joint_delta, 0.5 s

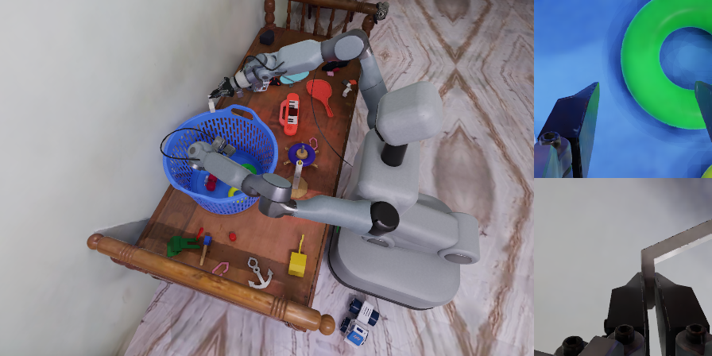R joints -104 -71 40 75 -47 -2 16, 785 -191 302, 80 35 -48, -51 82 -25, 6. L joints 138 78 -81 -42 -66 -3 78, 612 10 99, -16 -47 -87, -95 32 0, 47. Camera 241 638 1180, 16 -49 -86, -95 -31 0

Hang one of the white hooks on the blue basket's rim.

R484509521497481499490494 L500500500500500500500501
